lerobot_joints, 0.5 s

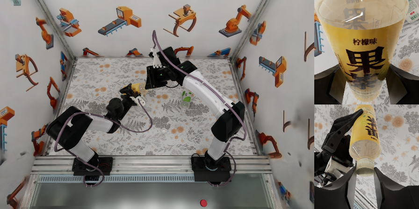R joints 38 100 101 -47 -17 21, 322 11 255, 34 63 -69, 49 -75 -44, 29. L joints -35 93 25 67 -5 50, 371 99 156, 87 -49 -1, -33 -59 -74, 61. Camera -168 -19 944, 49 -1 -87, -1 -100 1
{"right_j1.pos": 37.6, "right_j2.pos": 100.1, "right_j3.pos": 101.1, "right_j4.pos": -47.4, "right_j5.pos": -17.3, "right_j6.pos": 20.7, "right_grip.pos": 30, "left_j1.pos": -35.3, "left_j2.pos": 92.5, "left_j3.pos": 25.3, "left_j4.pos": 66.8, "left_j5.pos": -5.1, "left_j6.pos": 49.9, "left_grip.pos": 64}

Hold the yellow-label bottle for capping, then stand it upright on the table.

{"right_j1.pos": 35.6, "right_j2.pos": 101.1, "right_j3.pos": 96.8, "right_j4.pos": -42.1, "right_j5.pos": -20.5, "right_j6.pos": 44.8, "right_grip.pos": 25, "left_j1.pos": -35.9, "left_j2.pos": 92.1, "left_j3.pos": 25.7, "left_j4.pos": 67.7, "left_j5.pos": -3.9, "left_j6.pos": 51.2, "left_grip.pos": 60}
